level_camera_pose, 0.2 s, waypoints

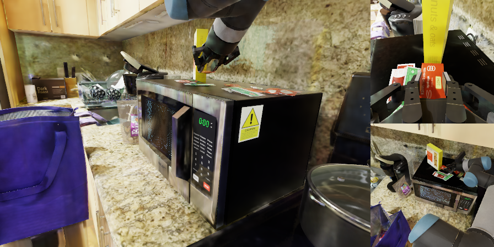R 67 6 637, -19 55 81, 97 -4 25, 32. Camera 349, 1 28 96, 100 -3 0
R517502409481555581597496525032

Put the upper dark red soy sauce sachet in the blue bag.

R500500402470537588590482539000
